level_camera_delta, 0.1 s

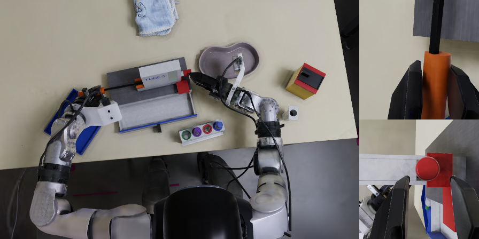R 37 840 244, -89 11 45, 14 99 2, 28. L -220 847 206, 24 66 71, 14 70 -70, 18. Camera 921, 0 99 15, 100 0 0

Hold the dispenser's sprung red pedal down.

R499498507500502501501 L487499497499499499482
